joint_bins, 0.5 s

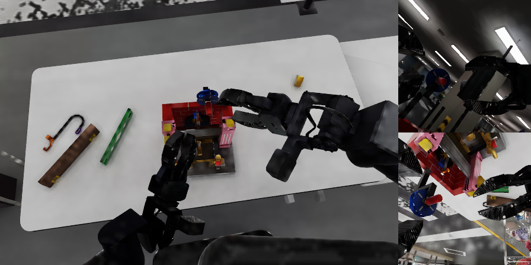R joints -8 -52 24 -133 45 -6 47, 418 -67 320, 54 62 -57, 28 50 82, 65. L joints -7 43 -62 -101 -31 -5 54, 380 48 274, 82 -46 35, -5 -67 -74, 29. Camera 141 58 925, 35 -7 -93, -19 -98 0

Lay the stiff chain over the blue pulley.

161 126 105 121 101 145 116 167 147 126 145 131 156 119 140 77
